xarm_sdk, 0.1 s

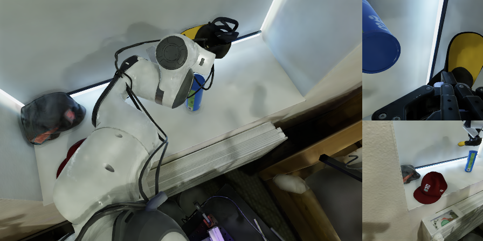R 601 -431 291, 37 -53 -76, 82 -19 53, 1. Camera 229 -63 914, 29 -25 -92, -65 -76 0
arm.set_servo_cartesian([601.1, -430.8, 290.6, 145.1, 21.4, 62.5])
arm.set_gripper_position(14)

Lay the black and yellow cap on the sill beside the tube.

arm.set_servo_cartesian([643.0, -360.6, 293.3, 143.2, 23.0, 56.8])
arm.set_gripper_position(0)
